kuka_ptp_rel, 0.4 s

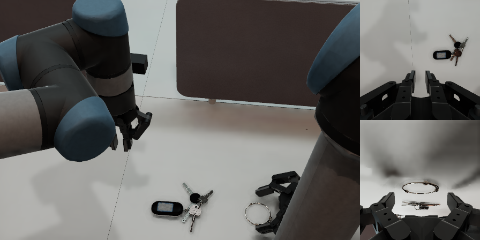R joints -216 -78 146 -121 -50 40, 334 -187 20, 0 78 -62, -100 0 0, 85. L joints -232 -106 123 -107 -90 -49, 327 107 229, 0 0 -100, -5 -100 0, 18. Camera -193 -70 868, 68 8 -73, 12 -99 0

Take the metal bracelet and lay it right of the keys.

R: PTP_REL {A1 -0.98, A2 -3.80, A3 -0.97, A4 5.42, A5 -0.59, A6 -1.01}
R: GRIP(85.0)
L: GRIP(18.5)
